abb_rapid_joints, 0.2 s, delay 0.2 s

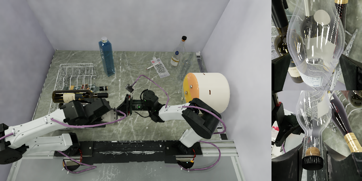R joints 50 90 31 54 -38 45, 157 75 160, 4 100 -6, 67 -7 -73, 30. L joints -65 55 51 -66 -26 32, 157 195 167, 54 -8 -84, -84 -1 -54, 87. Camera -189 1 931, 52 -4 -85, -1 -100 4
T_ROB_R: MoveAbsJ [49.8,89.9,31.3,54.1,-37.8,45.0], vmax, fine, tool0;
T_ROB_R: g_MoveTo 30.1;
T_ROB_L: MoveAbsJ [-65.0,54.8,51.5,-66.0,-26.5,32.4], vmax, fine, tool0;
T_ROB_L: g_MoveTo 86.6;

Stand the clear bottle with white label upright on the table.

T_ROB_R: g_MoveTo 0.0;
T_ROB_L: MoveAbsJ [-63.8,55.3,48.7,-63.3,-26.6,34.1], vmax, fine, tool0;
T_ROB_L: g_MoveTo 86.4;
